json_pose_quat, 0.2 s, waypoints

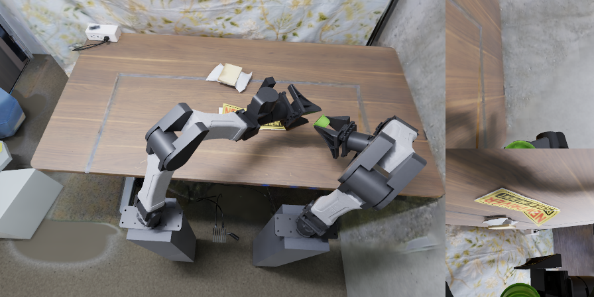R 287 -279 177, 53 71 -47, -78 62 5, 44. L 308 -246 181, 43 -89 -15, -7 -21 98, 74. Camera -177 20 850, 47 1 -88, 5 -100 1
{"right": {"position": [0.287, -0.279, 0.177], "rotation": [0.453, -0.361, 0.778, 0.243], "gripper": 0.044}, "left": {"position": [0.308, -0.246, 0.181], "rotation": [0.620, 0.751, 0.112, 0.196], "gripper": 0.074}}

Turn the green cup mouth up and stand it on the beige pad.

{"right": {"position": [0.287, -0.279, 0.176], "rotation": [0.453, -0.365, 0.776, 0.244], "gripper": 0.000}, "left": {"position": [0.302, -0.254, 0.178], "rotation": [0.621, 0.752, 0.114, 0.191]}}
